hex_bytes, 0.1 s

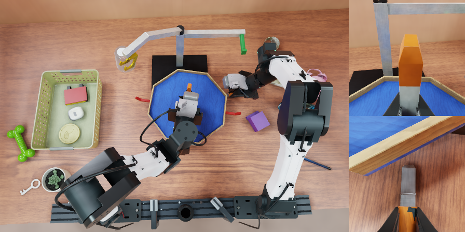R 209 881 380, -55 83 -7, -12 0 99, 15. L 36 732 316, 16 15 98, 99 0 -16, 12. Camera 895, -1 95 32, 100 1 0

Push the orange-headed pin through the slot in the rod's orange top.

80B80B7E47E68157F5FFF800800800800800800FFF
